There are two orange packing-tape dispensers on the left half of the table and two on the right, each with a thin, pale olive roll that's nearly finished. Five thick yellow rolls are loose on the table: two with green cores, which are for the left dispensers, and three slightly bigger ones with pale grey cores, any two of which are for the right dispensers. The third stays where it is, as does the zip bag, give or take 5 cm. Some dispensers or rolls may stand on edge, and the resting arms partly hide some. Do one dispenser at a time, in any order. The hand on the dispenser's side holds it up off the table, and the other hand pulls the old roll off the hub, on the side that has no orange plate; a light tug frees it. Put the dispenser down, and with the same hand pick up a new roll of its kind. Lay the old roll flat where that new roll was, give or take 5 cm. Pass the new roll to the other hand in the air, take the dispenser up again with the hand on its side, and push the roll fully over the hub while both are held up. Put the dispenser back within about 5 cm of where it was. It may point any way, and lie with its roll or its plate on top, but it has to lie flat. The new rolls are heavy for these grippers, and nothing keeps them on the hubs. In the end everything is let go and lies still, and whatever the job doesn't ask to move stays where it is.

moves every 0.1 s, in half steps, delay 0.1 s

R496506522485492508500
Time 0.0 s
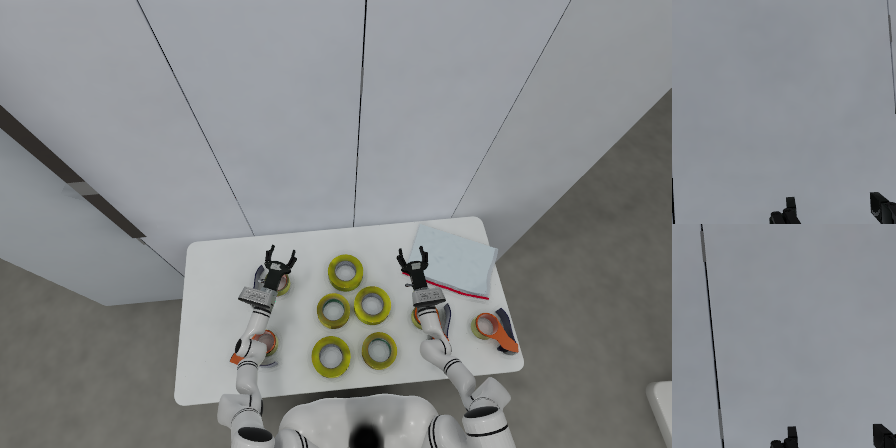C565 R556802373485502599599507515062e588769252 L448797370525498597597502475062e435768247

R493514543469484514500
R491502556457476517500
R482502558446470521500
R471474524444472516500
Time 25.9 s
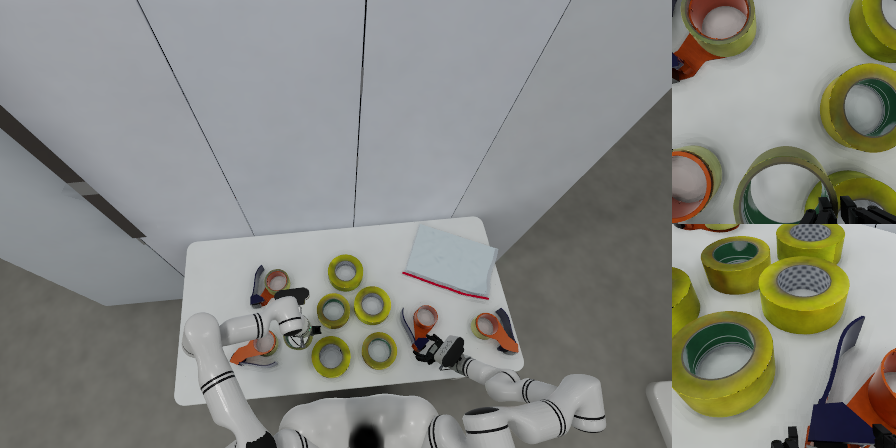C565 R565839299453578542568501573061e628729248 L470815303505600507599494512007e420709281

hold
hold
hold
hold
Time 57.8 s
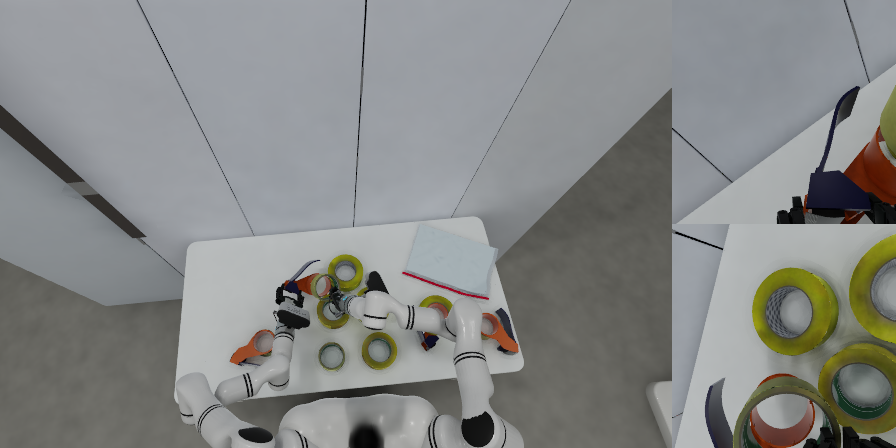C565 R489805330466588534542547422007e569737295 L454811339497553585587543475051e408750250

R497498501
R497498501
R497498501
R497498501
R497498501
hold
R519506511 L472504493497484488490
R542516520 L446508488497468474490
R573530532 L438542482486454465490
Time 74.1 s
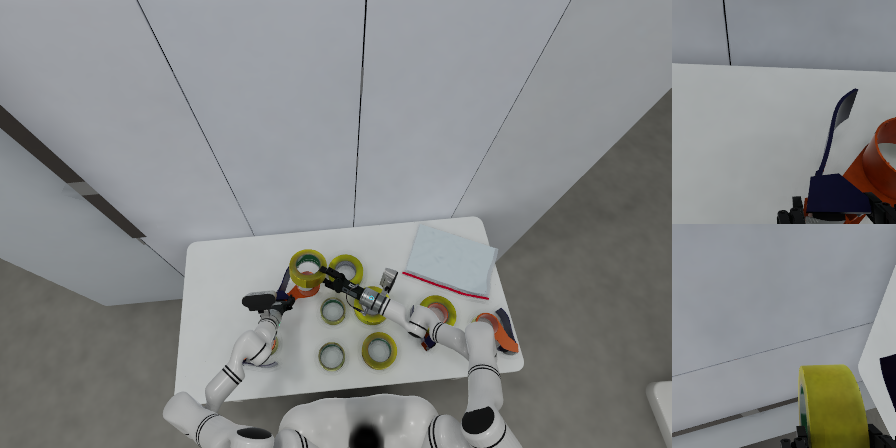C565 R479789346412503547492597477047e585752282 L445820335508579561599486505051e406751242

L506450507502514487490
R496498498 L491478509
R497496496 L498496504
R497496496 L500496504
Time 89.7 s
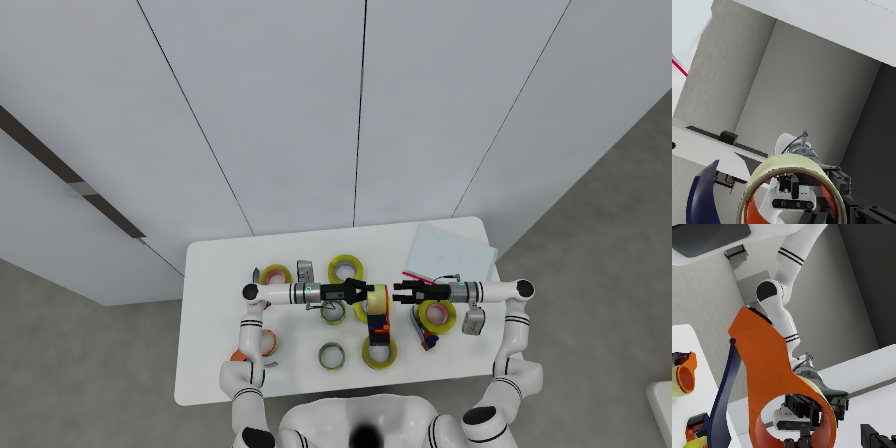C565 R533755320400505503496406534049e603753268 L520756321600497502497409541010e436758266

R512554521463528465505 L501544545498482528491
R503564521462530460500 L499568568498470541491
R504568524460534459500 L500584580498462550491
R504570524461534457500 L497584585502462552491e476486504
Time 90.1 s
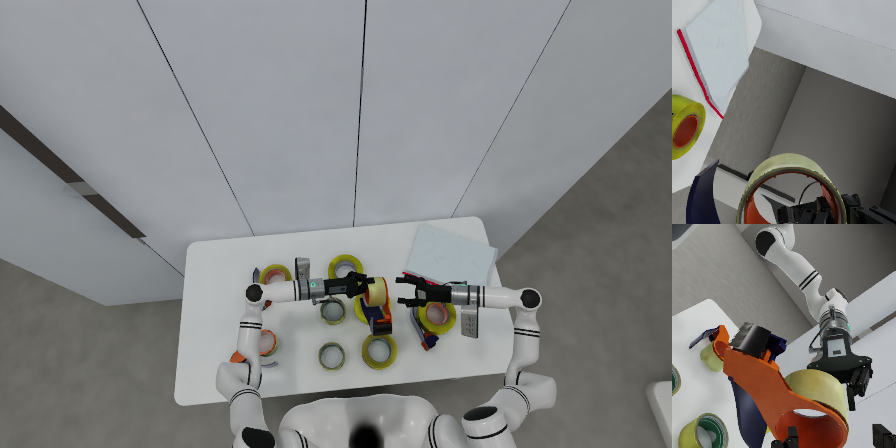C565 R536767325407533519486423563061e608753261 L520767332596522518512412545010e434757266

R503572521463532456500 L498582583502464552491e485474522
R502576523471532453500e499484526 L498582588502464556491
R500582524479532450500e486488540 L504574586503466555491
R494584522498526448500 L507570583504468553491
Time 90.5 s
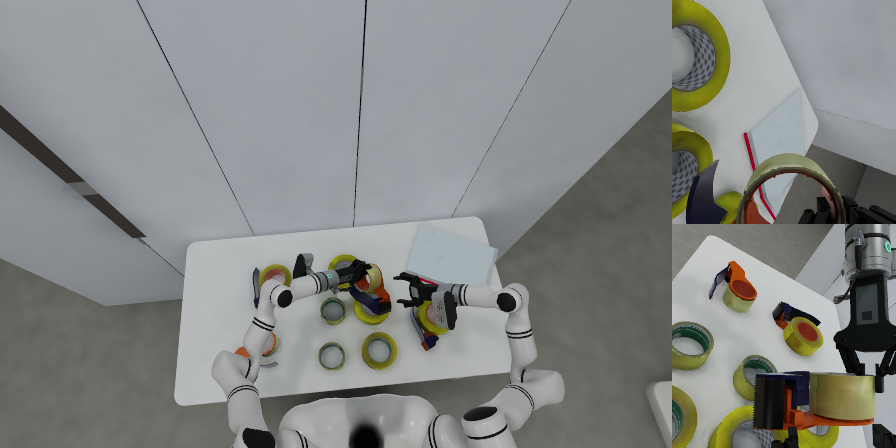C565 R539785331432567528486450586061e610750263 L518787350571557541531422555010e434753270

R495590520512518446500 L511574580502468552491
R490572511515510459500 L516558560503476541491
R487552505515504469500 L517542543501484531491
R491526500508500484500 L511522523499494515491
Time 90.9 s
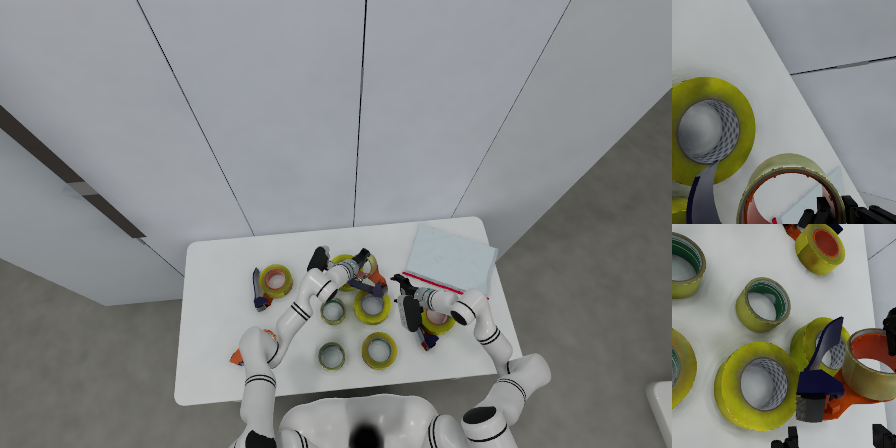C565 R539801336463583542483450585061e605752268 L518802365538576554541434563010e450745280

R492506494 L511502505
hold
hold
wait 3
R484520510
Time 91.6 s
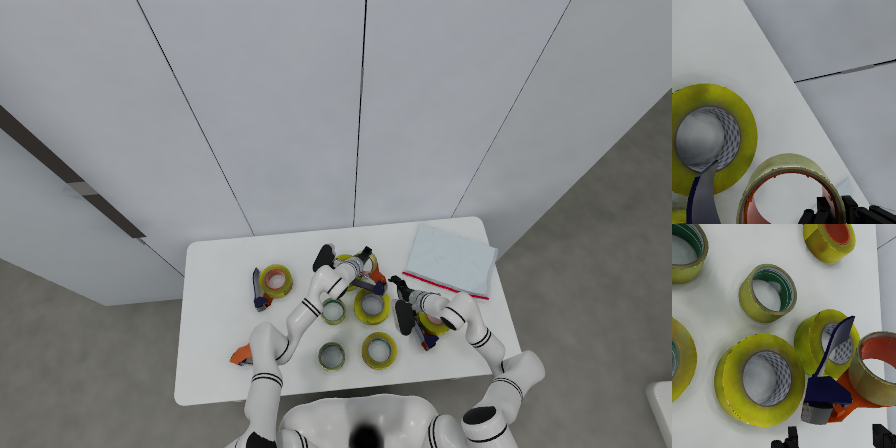C565 R538803336466584543480449584061e603753269 L519804367534577554543436564010e456742282

R467540522
R462546520
R469542519
R479540517
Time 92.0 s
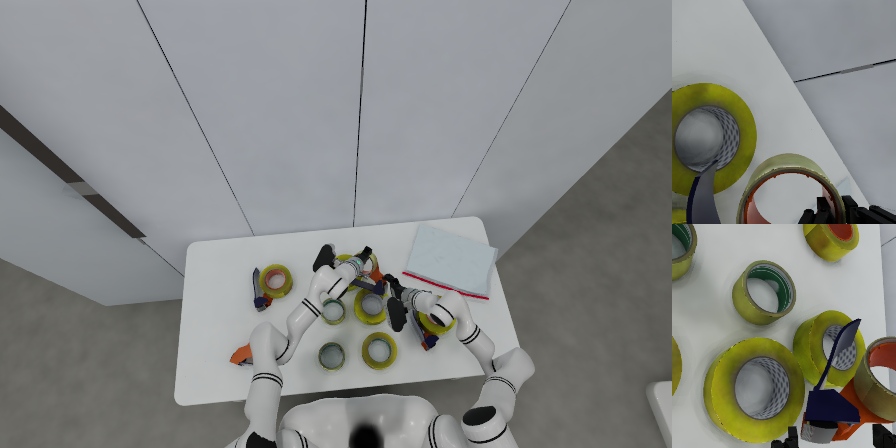C565 R533810340467584543480449584061e598755270 L519804367534577554543436564010e456742282

R482536516
R489522508
R495506502
R498500499499500502460
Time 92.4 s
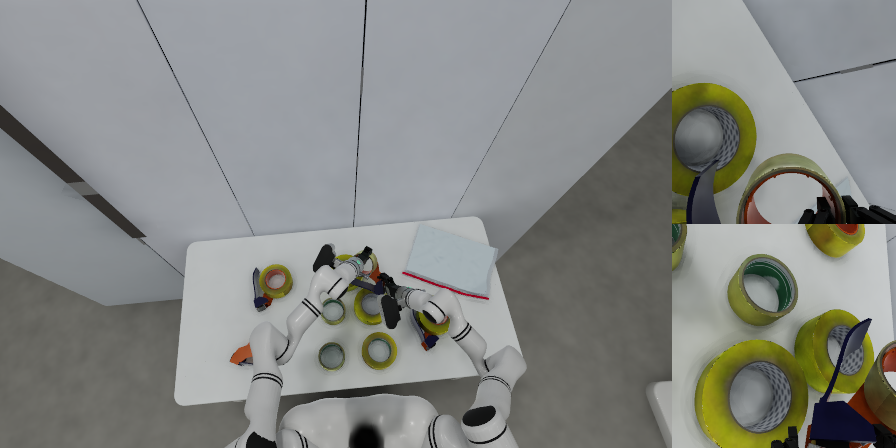C565 R531816343467584543480449584061e595757271 L519803367534577554543436564010e456742282

R498500499499500502460
R500502500500500500460
R500502500500500500460
R501502498500500500460
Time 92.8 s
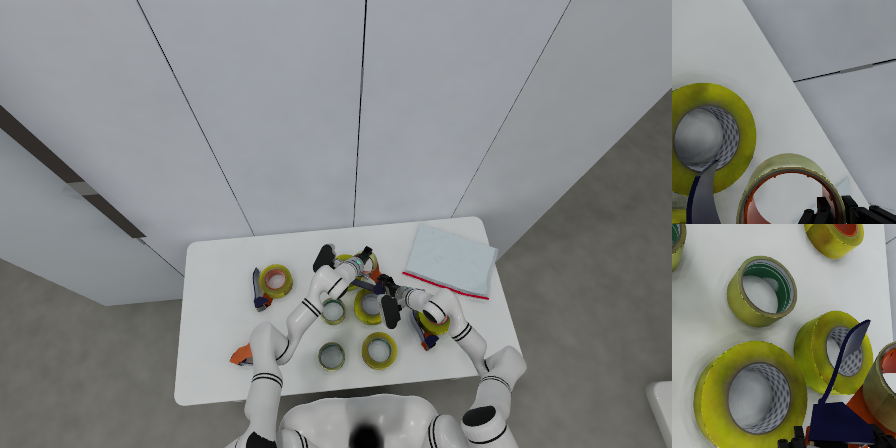C565 R530815343466584543480449584051e595757271 L520803367534577554543436564009e456742282

hold
hold
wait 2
L499500502502500501514
L499500502502500501506
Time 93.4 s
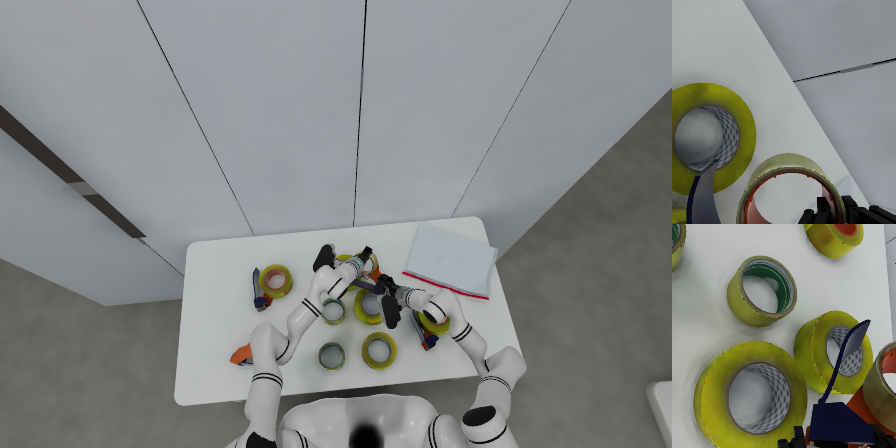C565 R530815343466584543480449584051e595757270 L520803367534577554543436564010e456742282

hold
L496504498
hold
hold
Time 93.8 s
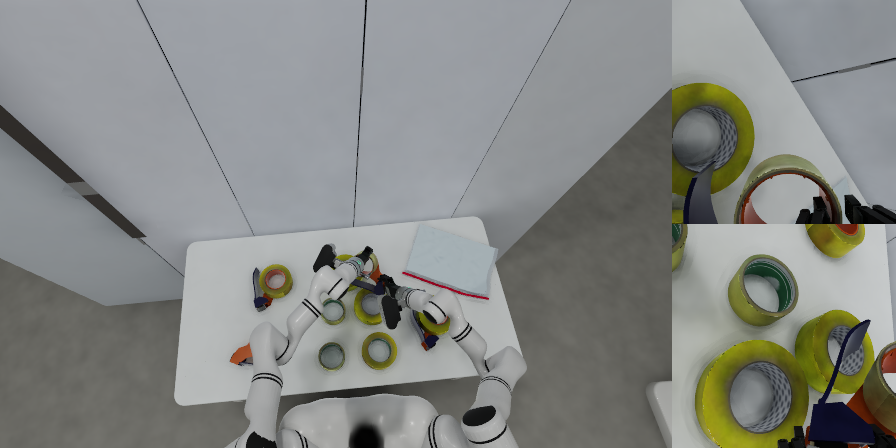C565 R531816343466584543480449584051e595757270 L520803367534577555543436563015e456743282

hold
L494488493497498501500
L491474487
L492478494
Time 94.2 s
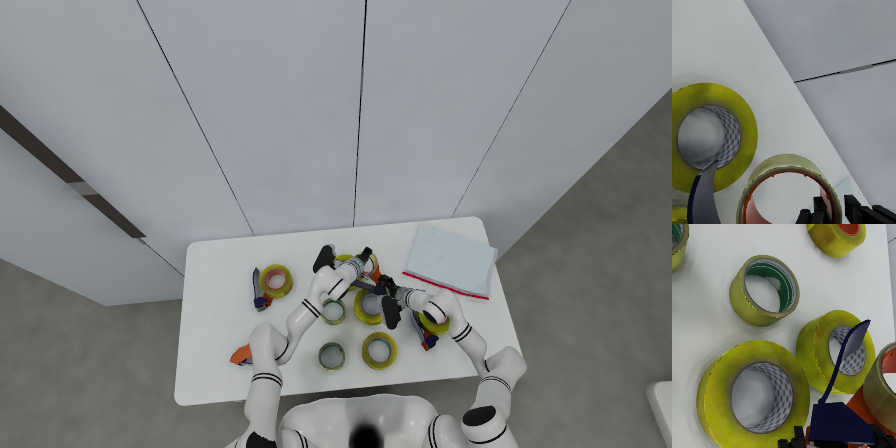C565 R531816342466584543480449584051e595757270 L519802366533577554543437564015e455743282

L495492502
L496502500
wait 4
L498502499
L496504498
L498504499500500500485
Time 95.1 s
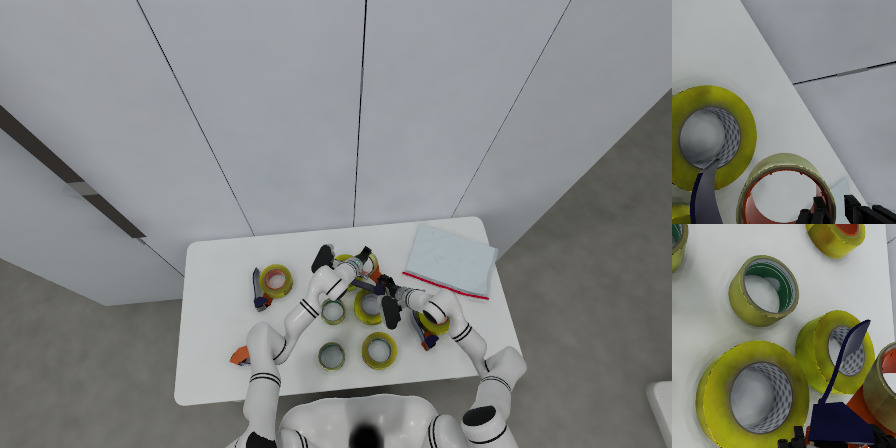C565 R531816342466584543480449584051e595757270 L518800365533577554543437564015e454742282

L498502499500500500485
L500502500502500501495
hold
hold
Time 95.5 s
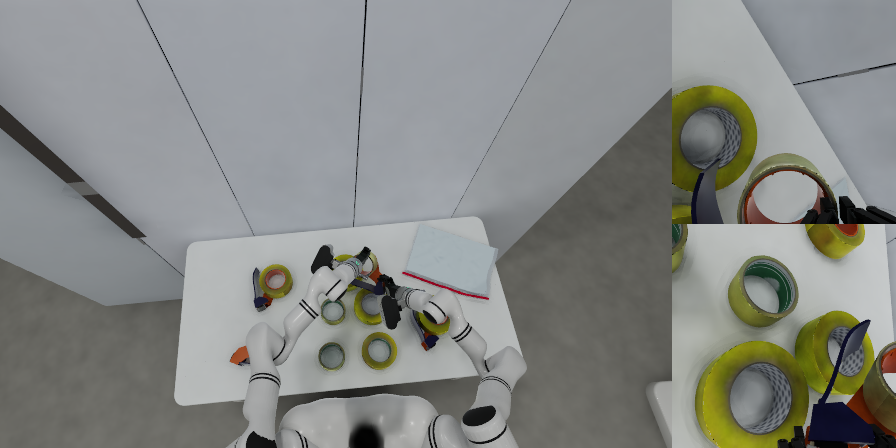C565 R530816343466584543480449584051e595757270 L518801365533577555543436564004e453743282

hold
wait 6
L496494494
L494488490
L493480488
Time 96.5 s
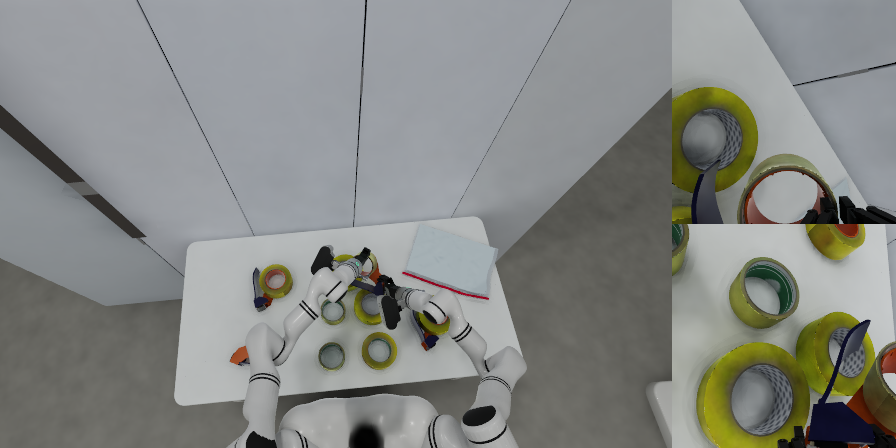C565 R530816342465584542480449584051e595757270 L517800365532577555544436564004e453743281

R505502503 L494474484
R505504503 L491460476
R510506502 L489450466e463486504
R504504497 L482452474e463484504
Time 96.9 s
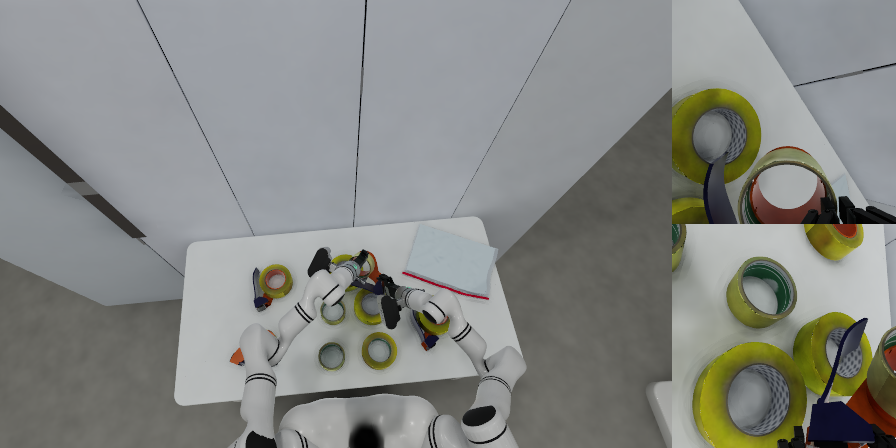C565 R530815343466583543480449583051e595757271 L515795360533577554544437564004e449743281

L482454478
L490472489
L501486498
L504494502
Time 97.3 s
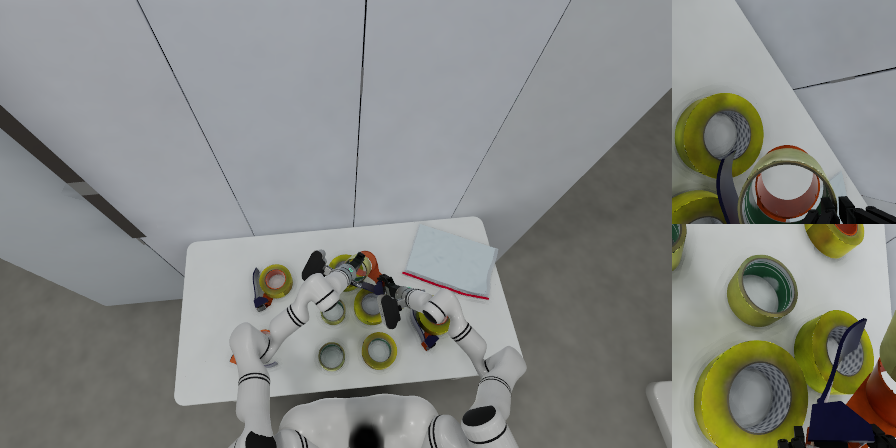C565 R530816343466584543480449584051e595757270 L512789356532577555544437564003e444741282

L504492502
L504492502
L504492502
L504494502
L504496502
L502496501
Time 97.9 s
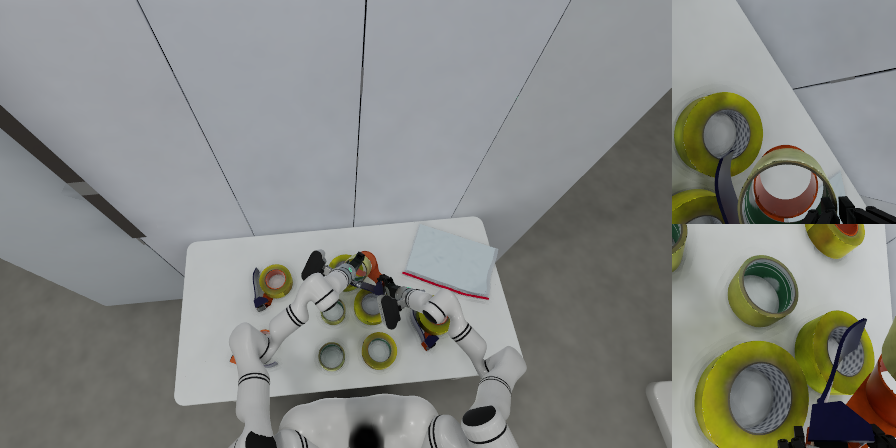C565 R530816343466584543480449584051e595757270 L512789356533577555543437564003e444741282

hold
hold
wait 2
R529490490498514510490 L492490494491482491497
R558480481494528517490 L483480490482464483497
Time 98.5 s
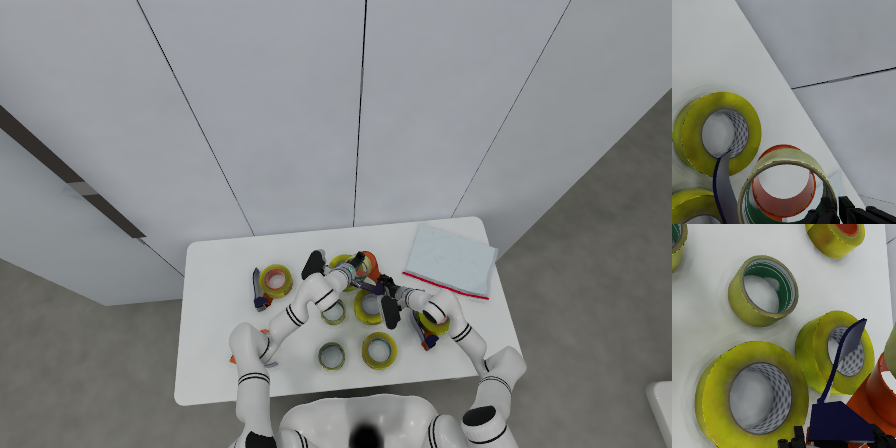C565 R531815342465583543483449584051e596758268 L512788356532577554540437566003e444741282

R597472473493544523490 L474470485476448475497
R609464465493552530490 L469468481470436470497
R623464461492556531490 L469476477468434469497
R620462462494556532490e523508387 L470486475465434470497
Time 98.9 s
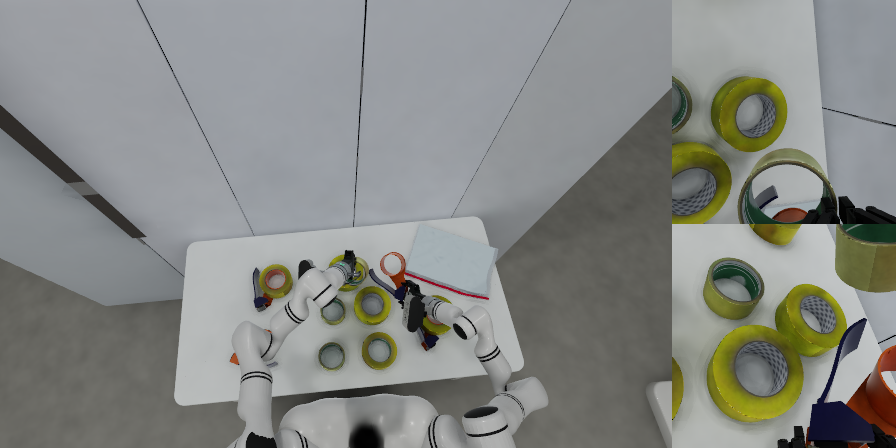C565 R550810335465580549521455587051e605760252 L506782353526582551495449586003e447739283

R622470458494558532490e506508384 L465504470465432470497
R618478452492562531490 L465512470469430472497
R616496442492562531490 L462528464473428474497
R610510435492562531490 L460536463474424475497
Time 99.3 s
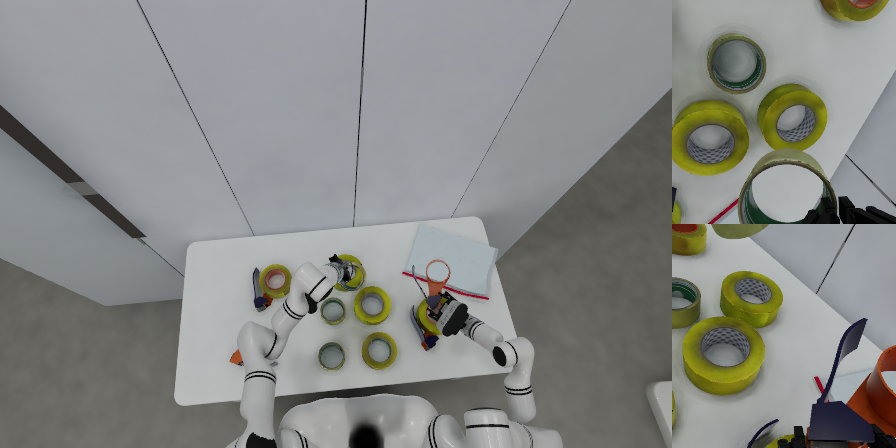C565 R574804325470575559565471570051e606760228 L498782347520588543440476576003e450740283

R598538425492560527490 L459556456474424479497
R581556421493556523490 L461566455474426479497
R564576415492552523490 L465582448473428478497
R555584416491548518490 L465592448474426481497e492546465
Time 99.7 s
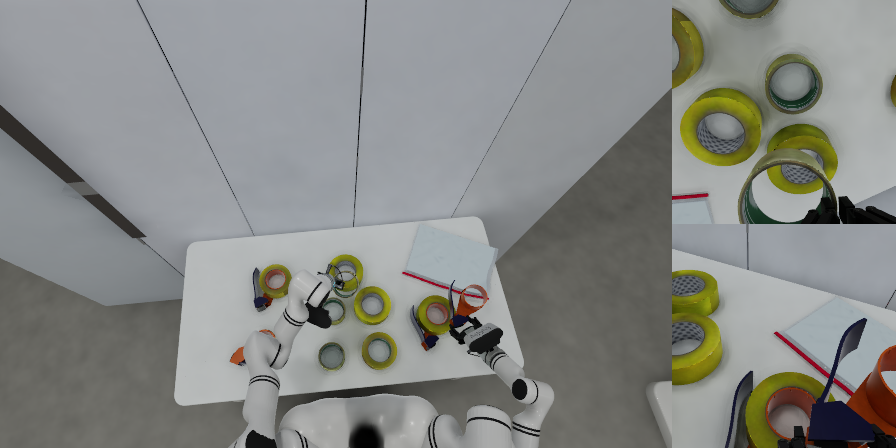C565 R593813310481574565592489538051e594760206 L489793340513592536405501532003e452748279

R544584421492544516490 L475578455478444485497e484532473
R538580429495538515490 L478560467485462490497
R523566456497524512490e478490481 L487534481491480496497
R511556476497514505490e504490491 L498514490496496498497
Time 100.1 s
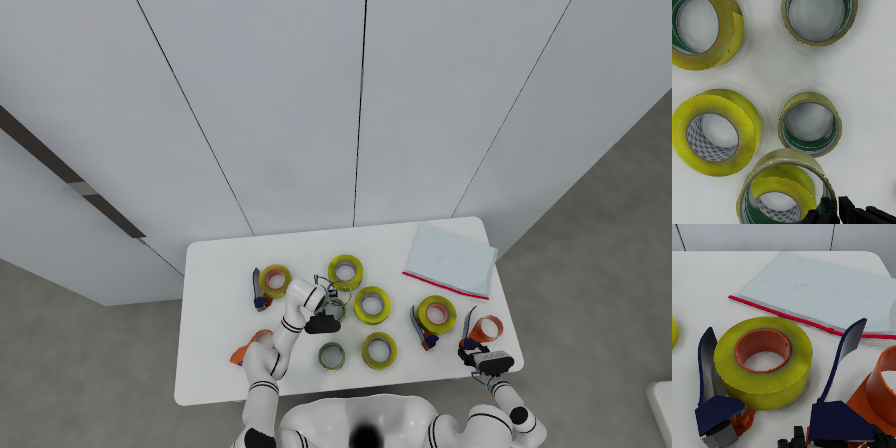C565 R602829295492575566599501511051e580760197 L484806332510595528401512493003e451754273

R502548492 L502504496e476490509
R500548496 L501504498e471486510
R499526502 L490502502
R497508501e512496499 L494502499
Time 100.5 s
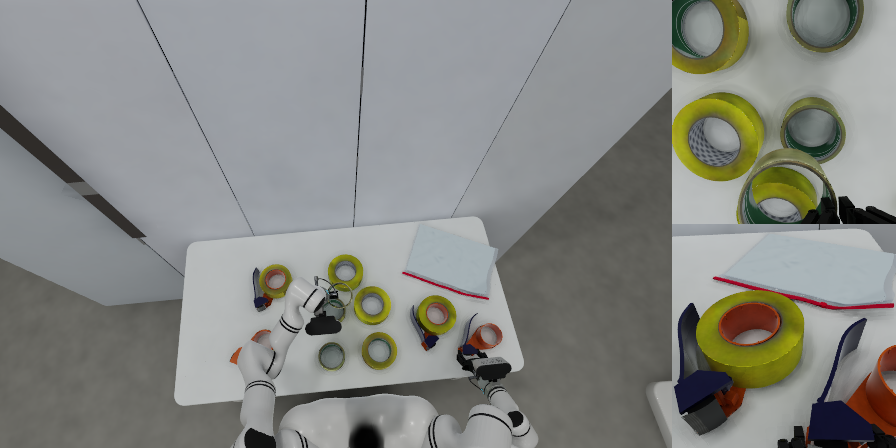C565 R603839293494576565600502507051e580759197 L484807332510596528401513493003e448753274

R499500502500500500514e512494497 L503504495
R501502498498500499512
R500502500500500500510
hold
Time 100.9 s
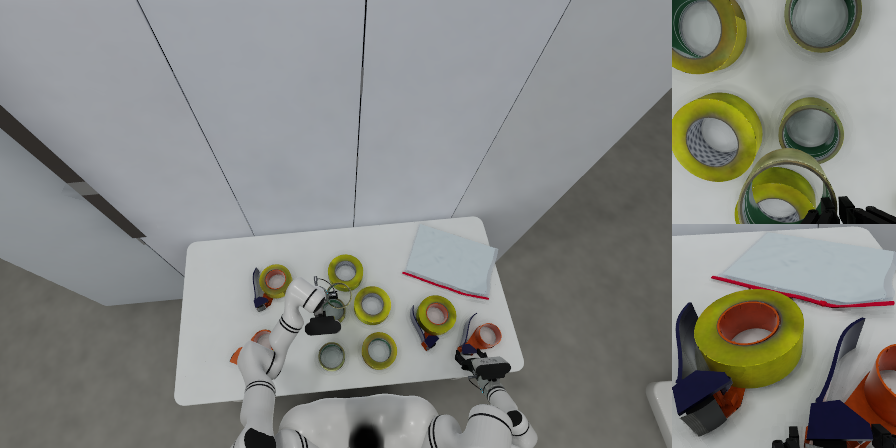C565 R603839293494576565600502507060e581759197 L484807332510596527401513493003e448753274

hold
hold
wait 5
R501474478
R504450458
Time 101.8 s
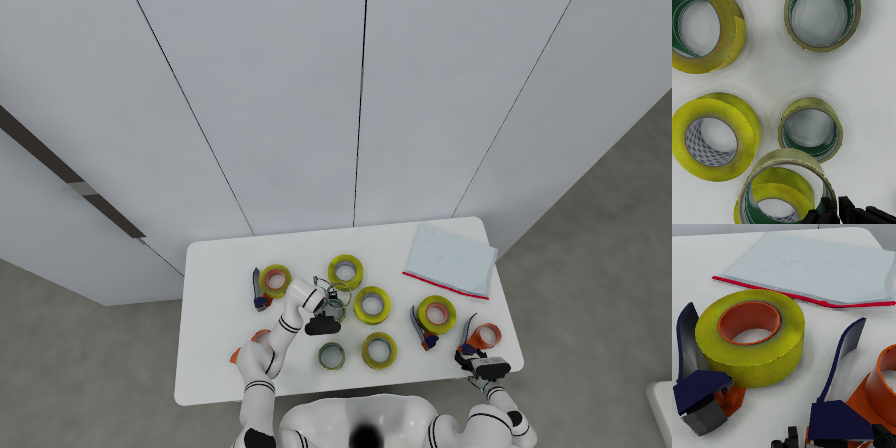C565 R603838293493575565600503507061e581758196 L484807332510596527401512492003e447753274

R496450461502486492496
R480458477506474487500e514460467
R450470503512452479500e522472482
R431480520516434470500
